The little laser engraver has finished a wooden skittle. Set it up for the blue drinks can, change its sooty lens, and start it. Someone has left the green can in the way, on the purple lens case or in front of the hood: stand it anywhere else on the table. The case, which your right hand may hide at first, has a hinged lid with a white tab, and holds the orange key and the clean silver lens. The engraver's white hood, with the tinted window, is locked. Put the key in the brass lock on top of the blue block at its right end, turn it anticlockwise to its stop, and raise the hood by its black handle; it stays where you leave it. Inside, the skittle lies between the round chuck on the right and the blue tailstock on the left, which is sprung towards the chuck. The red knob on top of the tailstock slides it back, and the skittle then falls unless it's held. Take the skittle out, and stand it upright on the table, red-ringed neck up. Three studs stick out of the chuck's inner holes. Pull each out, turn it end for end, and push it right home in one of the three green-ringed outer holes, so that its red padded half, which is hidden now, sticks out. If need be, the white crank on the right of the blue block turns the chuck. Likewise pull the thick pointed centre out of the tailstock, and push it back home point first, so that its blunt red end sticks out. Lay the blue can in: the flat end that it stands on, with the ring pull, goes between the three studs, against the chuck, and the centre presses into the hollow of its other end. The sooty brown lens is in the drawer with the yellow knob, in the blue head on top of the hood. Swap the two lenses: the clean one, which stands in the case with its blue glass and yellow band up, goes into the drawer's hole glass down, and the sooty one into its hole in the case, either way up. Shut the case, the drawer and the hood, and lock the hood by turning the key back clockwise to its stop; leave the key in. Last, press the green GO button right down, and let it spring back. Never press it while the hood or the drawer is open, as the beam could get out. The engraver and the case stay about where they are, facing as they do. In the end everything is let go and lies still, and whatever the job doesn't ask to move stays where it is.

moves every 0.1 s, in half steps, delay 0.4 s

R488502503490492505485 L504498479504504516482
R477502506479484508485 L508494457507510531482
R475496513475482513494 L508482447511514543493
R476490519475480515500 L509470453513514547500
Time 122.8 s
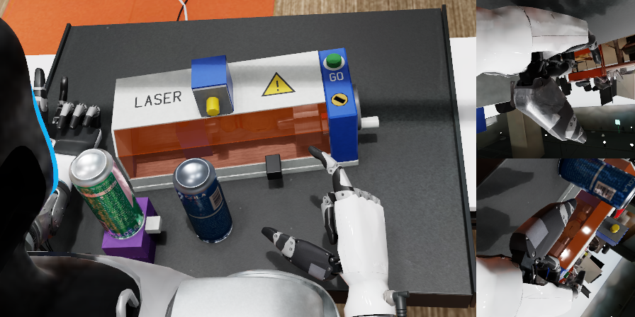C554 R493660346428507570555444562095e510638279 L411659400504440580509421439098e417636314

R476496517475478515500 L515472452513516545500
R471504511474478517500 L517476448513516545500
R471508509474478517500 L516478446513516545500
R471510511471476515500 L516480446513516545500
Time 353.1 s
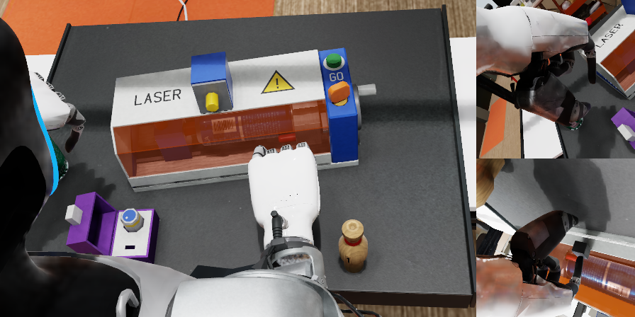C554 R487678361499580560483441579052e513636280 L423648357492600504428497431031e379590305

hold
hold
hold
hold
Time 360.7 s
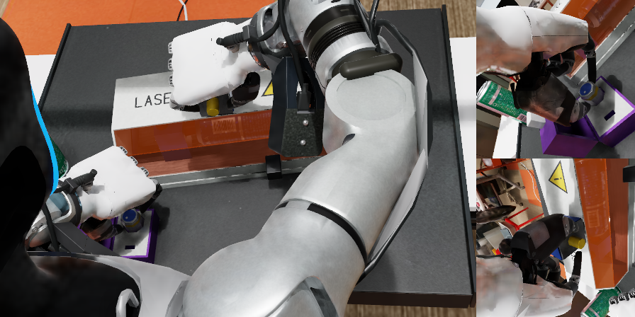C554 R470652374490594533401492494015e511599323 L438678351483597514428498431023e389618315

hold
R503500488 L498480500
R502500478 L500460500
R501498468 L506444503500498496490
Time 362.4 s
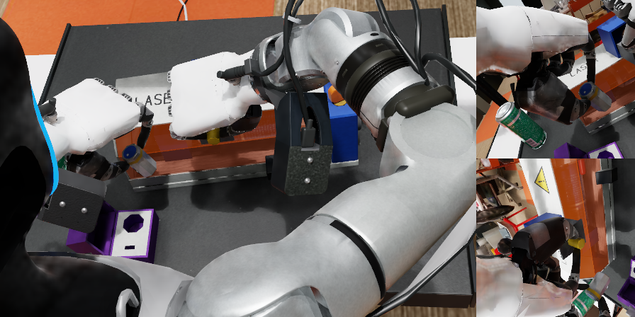C554 R470652363490594533401492494015e522602315 L446650359513597519443523422023e386611315

L496422521523506455490
L488426519525508455490
L484426516527510455490
L477432512530512457490
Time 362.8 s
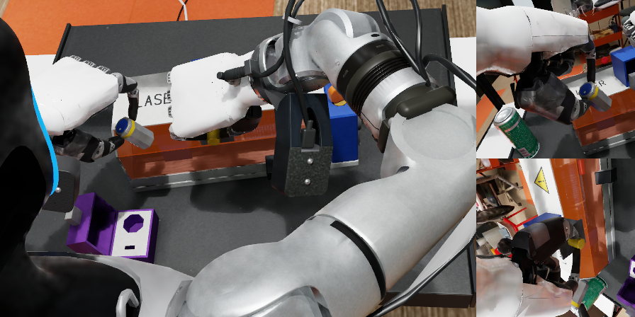C554 R470652362490594533401492494015e522602315 L446642362531591526450539423023e382610308

L473434509532514456490e489496457
L466440504534514458490e494508464
L458446500536512462490
L457454496535512468490
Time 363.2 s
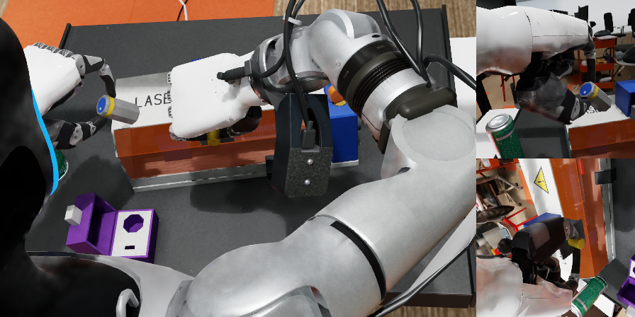C554 R470652362490594533401492494015e522602315 L442634364552577535459559430023e377607298

L459464494531512473490
L465472494524510477490
L476480497514504484490
L479482496510504485490
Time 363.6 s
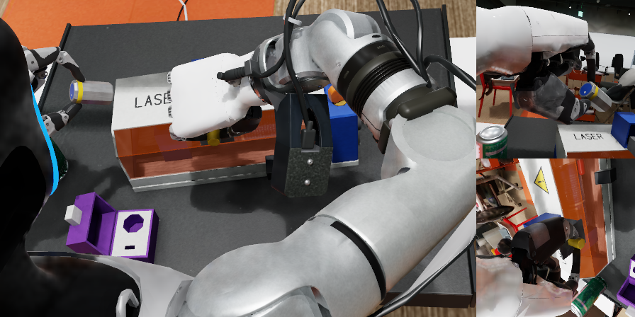C554 R470652362490594533401492494015e522602315 L435628364570556544470579446023e376608293

L482482498510502485490
L478484498511502487490
L480484498511502487490
L480482500511502487490
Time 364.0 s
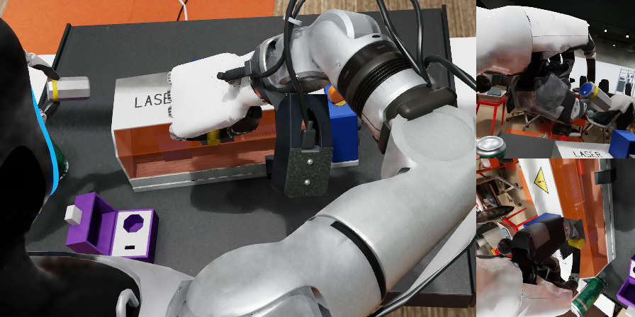C554 R470652362490594533401492494015e522602315 L431625363577545545475587457023e377611293

L480482500510502485490
L482484500507502489490
L488488501505500491490
L492488501503498494490
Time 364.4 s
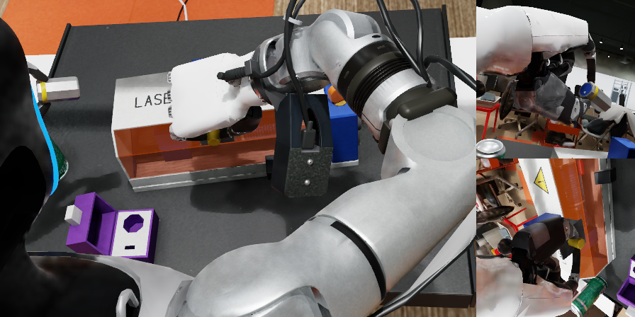C554 R470652362490594533401492494015e522602315 L429624362581537546480591463023e378614293

L494486503501498494490
L492484505
L492484505
L494486505501498494490
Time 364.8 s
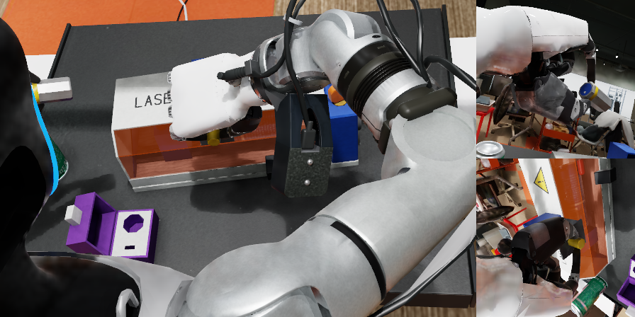C554 R470652362490594533401492494015e522602315 L428625361582534545482592465023e379615294

L496490504
L496494502
L498496502
hold
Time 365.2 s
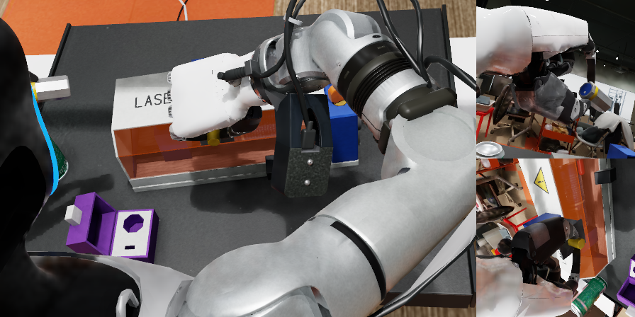C554 R470652362490594533401492494015e522602315 L427624362583532546483592465023e379615294

hold
hold
hold
R500498500502500500527
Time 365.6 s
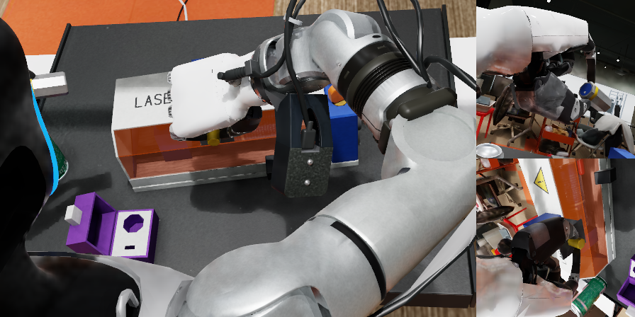C554 R470652362490594533401492494015e522602315 L427623362583531546484593466023e379615294

R500498500502500500527
R500498500502500500518
R494498505502500502506
R494498505
R494498505
R496498502
hold
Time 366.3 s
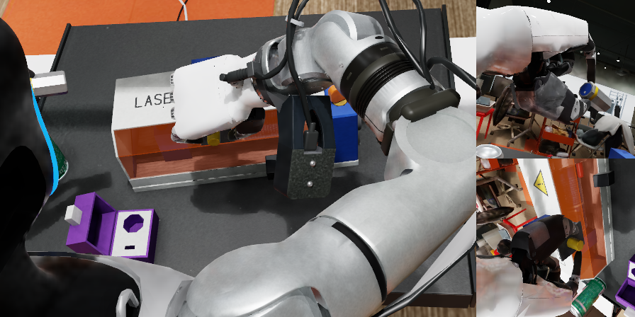C554 R471653362491594532400492494031e522602314 L427623362583531546484593466023e379615294

hold
R501478492498500500500
R500456484496502502500
R494446481486506516500
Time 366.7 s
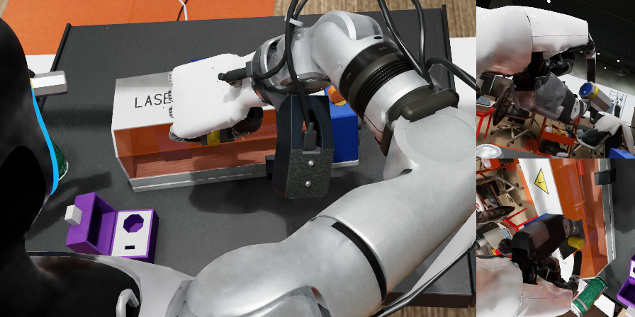C554 R471652362490594533401492494031e523602314 L427623362583531546484593466023e379615294

R484448486479512526500
R483456492473516531500
R486462497473518533500
R486464497473518533500
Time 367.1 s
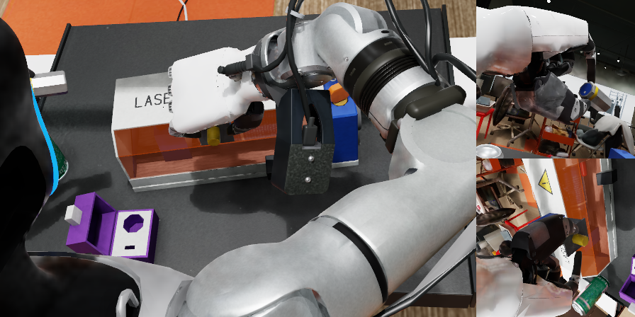C554 R471647361489594531401489497032e523600314 L427623362583531546484593466023e379615294

R482468498473518533500
R483472496471518533500
R485476495469516533500
R485476495470516535500
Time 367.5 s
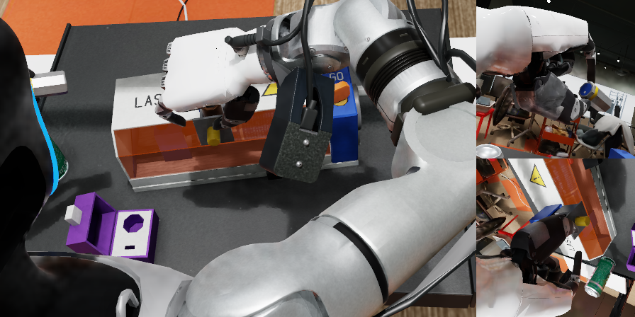C554 R468641360474595518405471510032e524600314 L427623362583531546484593466023e379615294

R485474495470516535500
R487474495470516535500
R488472497469514533500
R490474499469514533500
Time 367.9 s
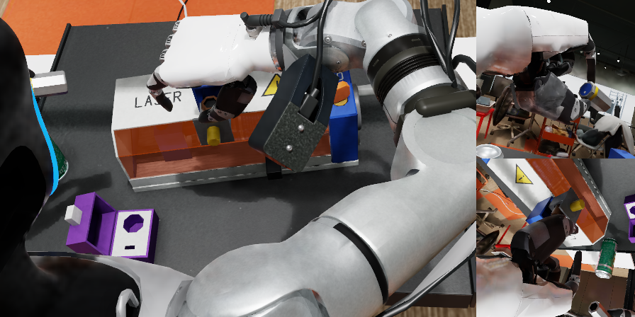C554 R465636360457590507414456526032e524601313 L427623362583531546484593466023e379615294

R492472501472514535500
R494474501472514535500
R494474501472514535500
R496478502473512531500 L529496493
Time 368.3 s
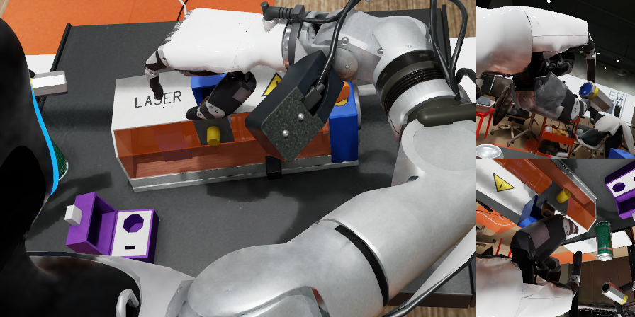C554 R463631360440580497427446542032e524604313 L427623362583531546484593466023e379615294

R496482500477508529500 L557494488
R498484500481506526500 L579486484
R500490500488504517500 L555484492
R502490498488504517500 L556488494
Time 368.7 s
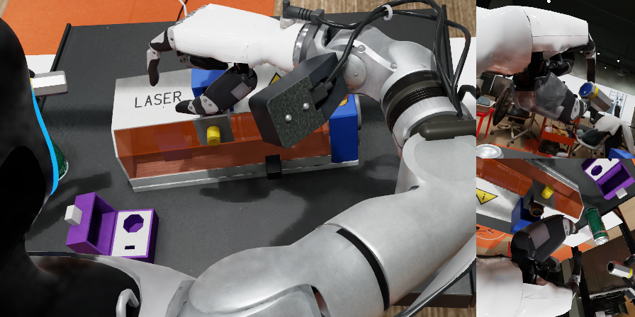C554 R463628361425565492443441557032e524606312 L428623362583532546483592465023e379616294

R502492498488504517500 L558494496
R502492498486504518500 L564492495
R500492498488502515500 L556496494
R500496498491502511500 L542500494
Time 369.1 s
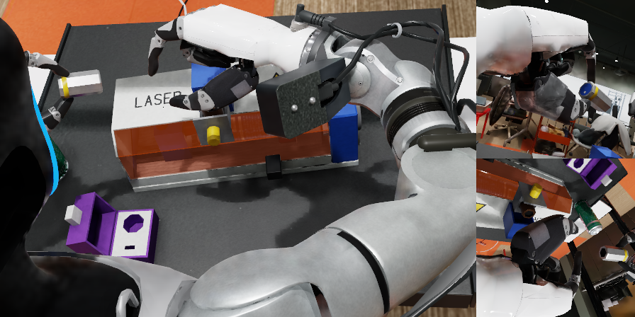C554 R462626361417555489452440564032e524609311 L439621360583531547484593466023e380618292

R504496500486504520500 L523502494
R506492501479504528500 L512502495
R511488505476506537500 L508502495
R513488505476506539500 L507500493
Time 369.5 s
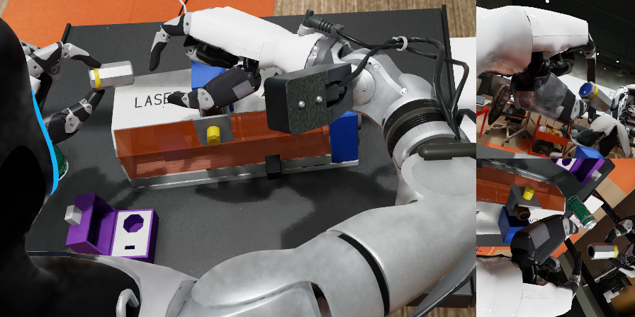C554 R463624361412546488459441570032e523611310 L448620360583531547485593466023e382622293

R513490505476506539500 L505500493
R511486505478506539500 L504500496
R502486504483506528500
R492490501490504519500
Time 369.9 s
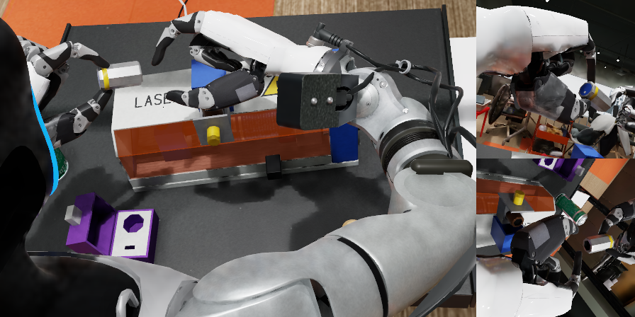C554 R464624362405527486473445579032e522615309 L449620360583531547485593465023e382622293

R484494498491500513500
R483498496491500513500
R487500495495500509500
R491502495
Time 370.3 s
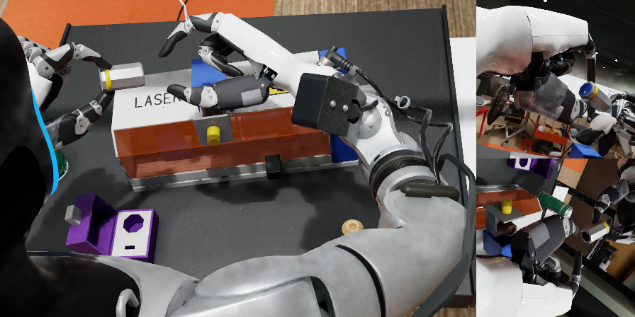C554 R464622363401507488486450585032e520619308 L449620359583531546484593466023e382622293

R493502495
R493504493
R493504493
R495506492
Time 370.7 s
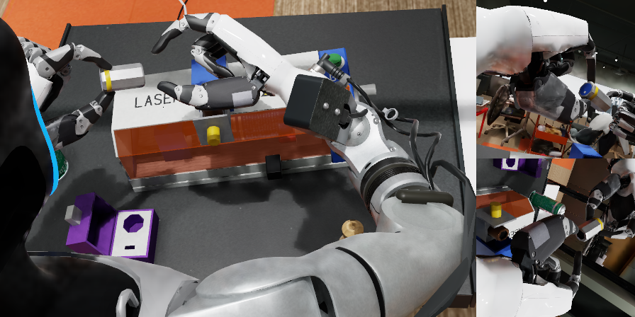C554 R463621363401501490490452587032e519620308 L449620359583531546484593466023e382622293

R495506492
R497504494
R498502496
hold
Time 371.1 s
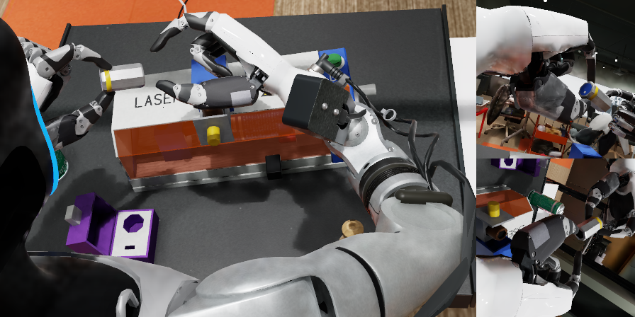C554 R462621363401501489490452587032e519620308 L449620359583531546484593466023e382622293

hold
hold
R496500498
R490500499
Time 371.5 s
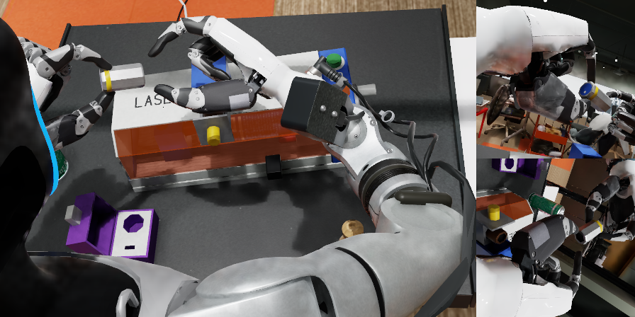C554 R462621362401501488489452587032e519620307 L449620359583531546484593466023e382622293

R488500499
R488502499
R486500499
R486500497
R486500499
R484500498
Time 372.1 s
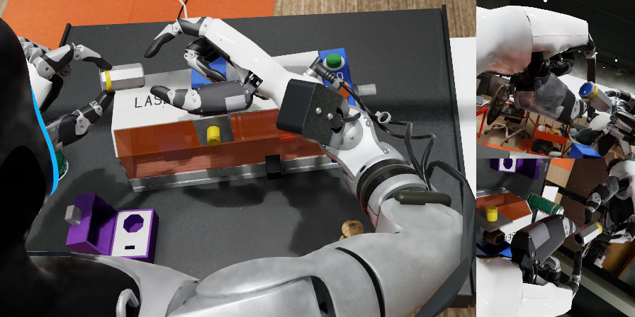C554 R461621362401501489490452587032e519620307 L449620359583531546484593466023e382622293

R486500499
R484498498500498502500
R482498498
R486498499
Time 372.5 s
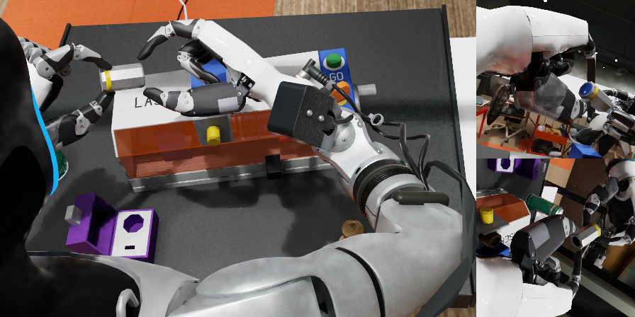C554 R458622362401502489489452587032e519621307 L449620359583531546484593466023e382622293

R492498501
R496498500
R496498500
R496498500
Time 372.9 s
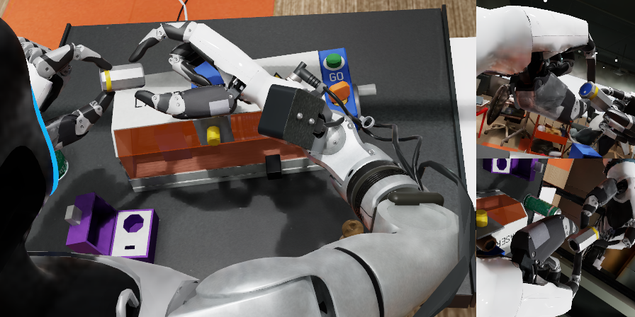C554 R456622361401501488489452587032e519621308 L449620359583531546484593466023e382622293

R496498500
R498496500
R498496500
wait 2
R500498502502500500465
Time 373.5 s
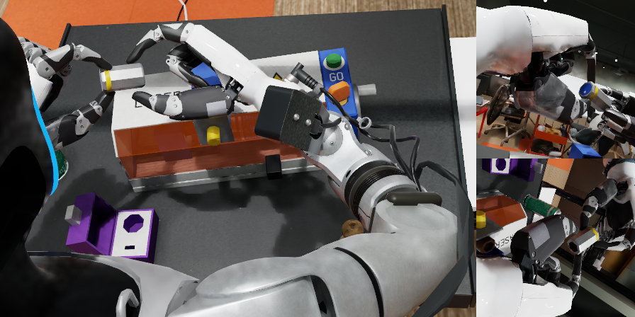C554 R456622361401501488489452587032e518621308 L449620359583531546484593466023e382622293

R500498504502500500465
R500500502502500500480
R500500502500500500480
R500498502500500500480
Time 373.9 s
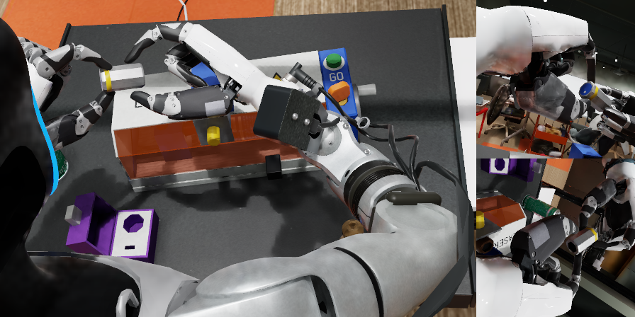C554 R455621361401501488489452587024e518621308 L449620359583531546484593466023e382622293

hold
hold
hold
L500500500500500500519
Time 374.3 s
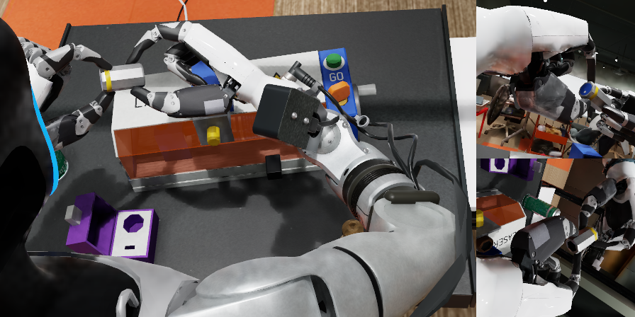C554 R455621362401501488489451587024e518621308 L449620359583531546484593466023e382622293

L500500500500500500519
L500500500500500500515
L500500502500500500505
hold
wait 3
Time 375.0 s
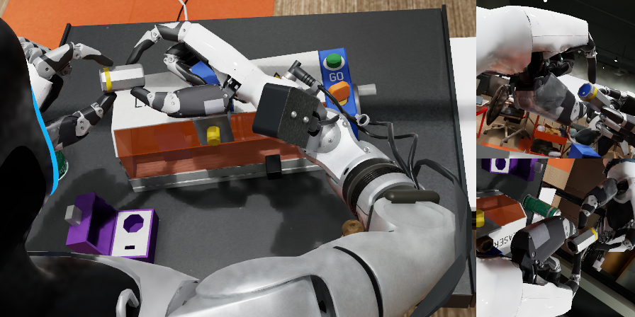C554 R455622362401501488488452587024e518621308 L449620359583531546484593466031e382622292

hold
L483496490501500506500
L466492479501502512500
L479494488505506526500
L504502504506510536500
R514512484509500487490 L522510516506510540500
R525526467519494472490 L530522515503510544500
R529536451524490463490 L532532515503510546500
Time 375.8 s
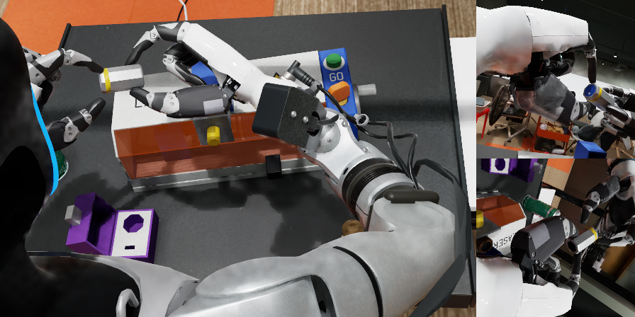C554 R455621362401501488489452587024e519621308 L445621357581538545476591466032e380618292

R536538456524492463490 L526532519503508546500
R540538460524496461490 L526534519503508546500
R536534460524494463490 L524534522503508548500
R536530462524494463490 L523536524503506548500
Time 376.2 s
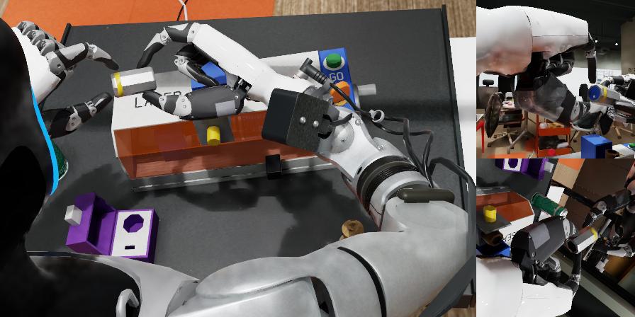C554 R459624359402514487482446582024e522618306 L451622360572555542452583473032e379614298

R535526468524494463490 L523536524503506548500
R535522474526494463490 L523536524503506546500
R534518478526494465490 L521536526503506548500
R535512484526494465490 L521536524503506548500
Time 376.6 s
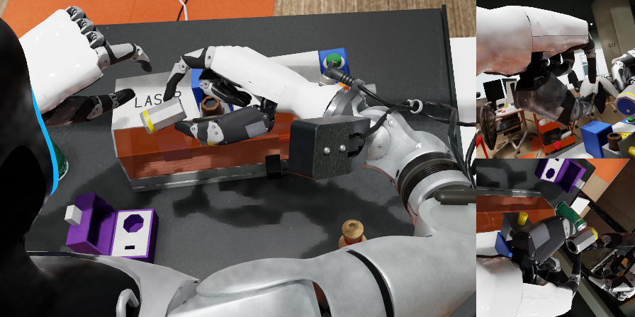C554 R466629352408538488466440572024e527614303 L457626363557572539429567481032e382612307

R535508488526496465490 L521534524503506548500
R533502492526494465490 L521534526503506548500
R532496499526494465490 L519532528503506548500
R533494505526494465490 L517536528505506548500
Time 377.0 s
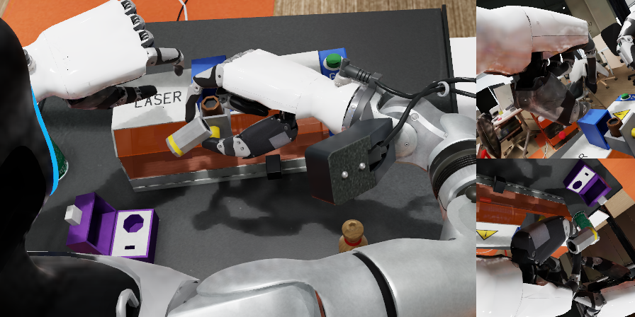C554 R472632348419559493450438560024e531609300 L463631366538584538412546488032e388611318

R533492507526494465490 L517538530505506548500
R535494512526494465490 L513548527504504538500
R538496516526494463490 L505558524505500528500
R543498522524494463490 L496540519503498514500
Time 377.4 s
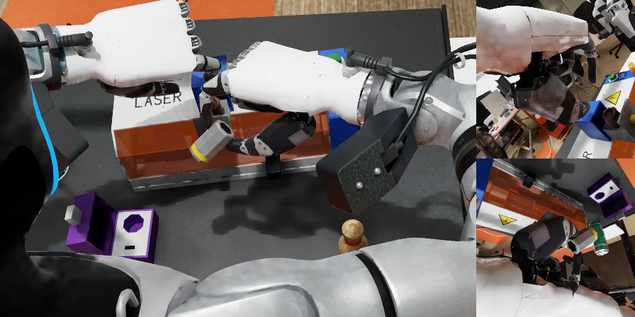C554 R478631347434575500434442547024e533603298 L468636369516591539402519495032e398608327

R547500527524494461490 L498510516505498506500
R552504533522494461490 L497494512
R552506535520494462490 L501490510
R554510539516496460490 L501488510
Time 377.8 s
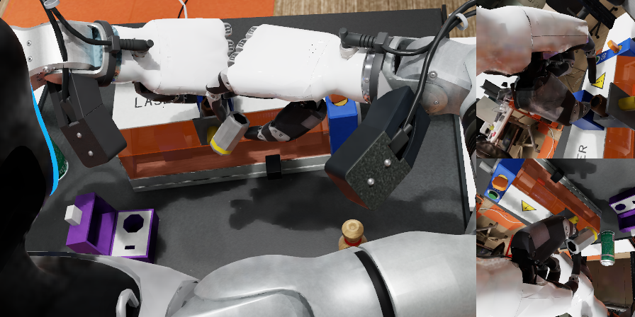C554 R482629349451586509420450533024e533599299 L471646370500592539400500499032e406607332

R557512542516496460490 L501488510
R555514542514496462490 L501490508
R552516537511498467490 L501492506
R546514531507500471490e486474520 L502494504
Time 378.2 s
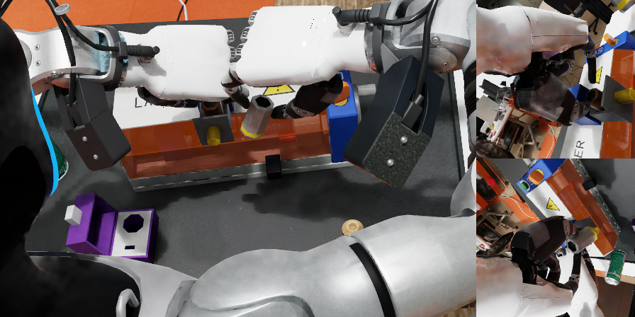C554 R489629354471594519408467520024e531596303 L470646371499592539400500499032e406608332

R532510521504502483490e495476507 L502496504
R530514517503502486490 L500496502
R528518515503502486490
R528510517505502485490
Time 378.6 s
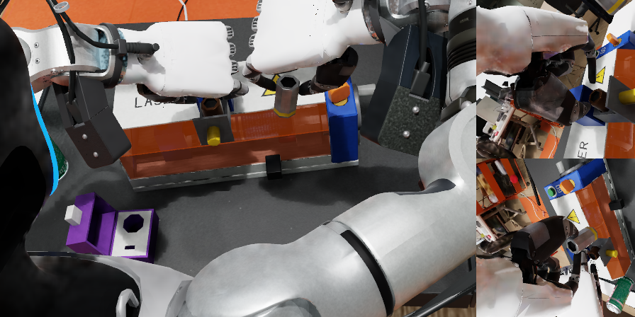C554 R496630360488596527402485513024e528594309 L470645372499592540400500498032e407607332

R524508518505502487490
R522508516505502487490
R520508516505502487490
R520506516505500487490e494482503
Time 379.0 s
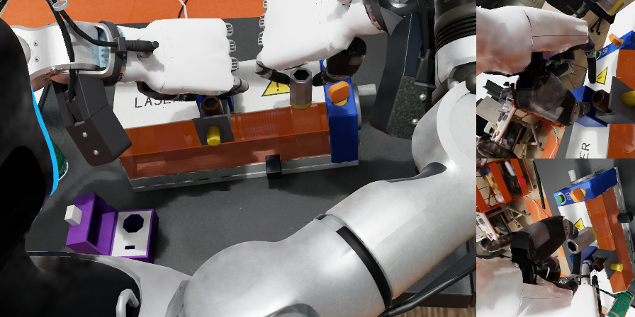C554 R499632362496596528401492511024e527591310 L470645372499591541400500498032e407607332

R515504512503500492490e496480502
R515508508
R510510503
R509502505
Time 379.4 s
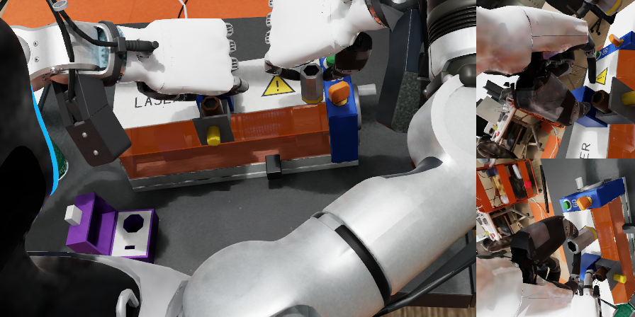C554 R501632364501595531401498510024e526589311 L470645372499591541400500498032e407607332

R507500505
R507498505
R506500503
R504500502
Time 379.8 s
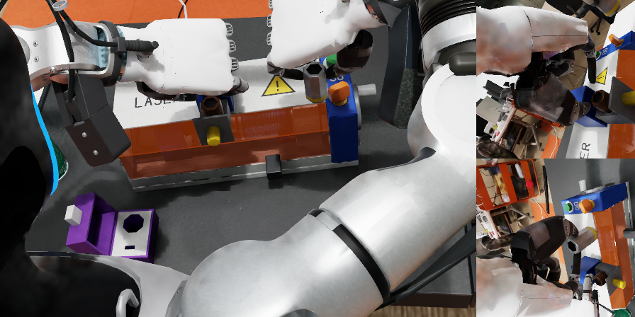C554 R502633365504595531400501509024e526588311 L470645372499591540400500498032e407607332

hold
hold
hold
hold
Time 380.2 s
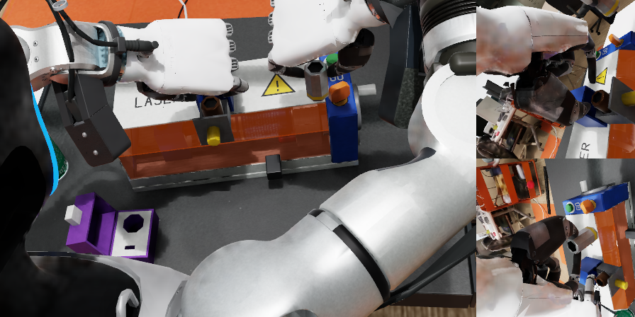C554 R503633365504595532400501510024e526588311 L470645372499591540400500498032e407607332

L500506500
L500512500500498500500
L500516500
L500518502
L500520500
L500520500500498500500
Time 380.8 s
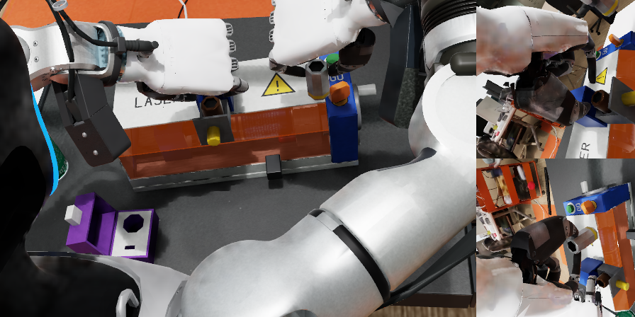C554 R503633365504595532401501510024e526587311 L470645372500592540400500498032e407608332

L500522500
L500522500
L502520500
L500514500
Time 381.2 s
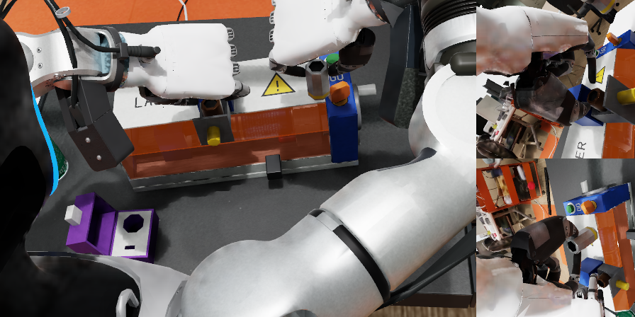C554 R503633365504595532401501510024e526587311 L470647372500592540400501497032e406609332

L500510500
L498508498
L498508498
L498508498
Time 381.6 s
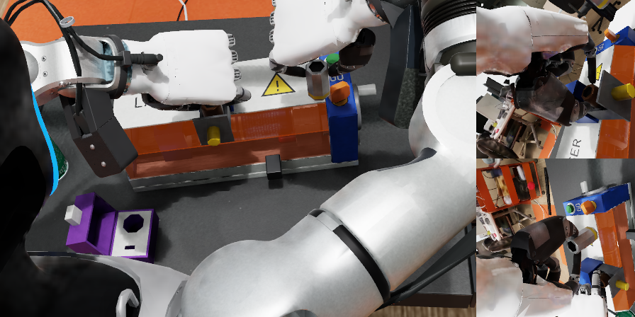C554 R503633365504595531401501510024e526588311 L471649372500592540400501496032e406610331

L500506500
hold
hold
hold
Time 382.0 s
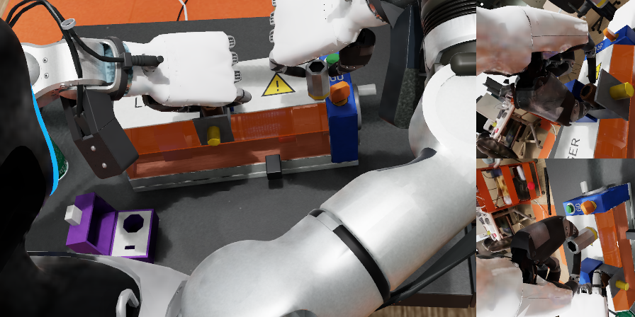C554 R503633365504595531401501510024e526588311 L470650372499592540400501496032e406610331

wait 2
L500500500500498500465
L500500500500498500465
L500500500500500500481
L500500500500500500481
